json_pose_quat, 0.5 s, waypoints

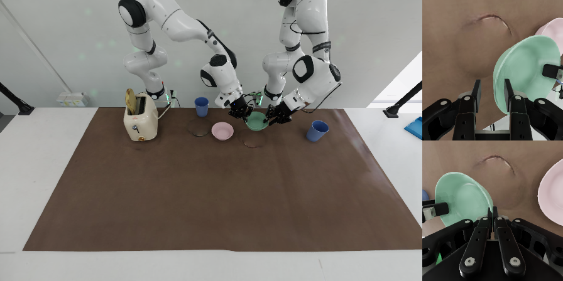R 374 149 117, 9 45 -89, -17 -87 -46, 4. L 392 261 121, -10 -44 -89, -16 -88 45, 33. Camera 993 -35 790, -59 1 -81, 0 100 1
{"right": {"position": [0.374, 0.149, 0.117], "rotation": [0.236, -0.967, 0.094, -0.022], "gripper": 0.004}, "left": {"position": [0.392, 0.261, 0.121], "rotation": [0.231, 0.968, -0.090, -0.031], "gripper": 0.033}}

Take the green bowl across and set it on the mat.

{"right": {"rotation": [0.236, -0.967, 0.094, -0.023], "gripper": 0.000}, "left": {"position": [0.393, 0.257, 0.118], "rotation": [0.231, 0.968, -0.090, -0.027], "gripper": 0.000}}
